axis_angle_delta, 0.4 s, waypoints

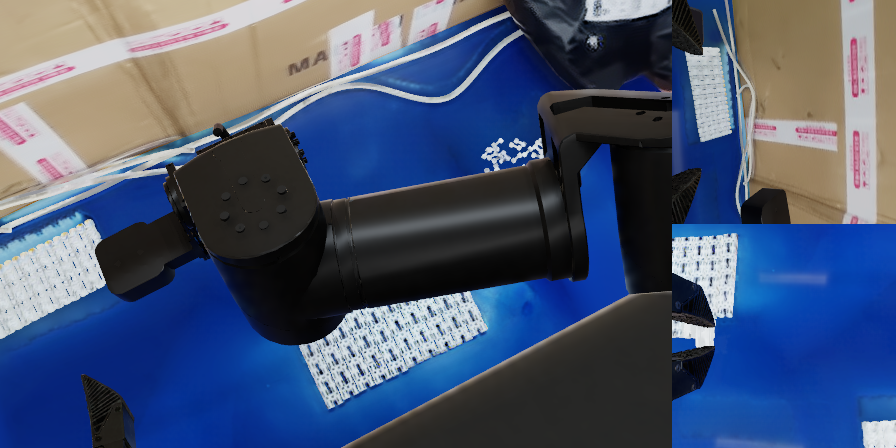R 281 11 35, -19 0 -98, 98 1 -19, 19. L 271 230 196, 81 -10 -57, -12 -99 0, 95. Camera 154 16 963, 16 -8 -98, -42 -91 0

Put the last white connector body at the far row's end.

right position: -1.1 1.3 -1.1; rotation: 0.53 0.84 -0.07 0.2; gripper: 1.4
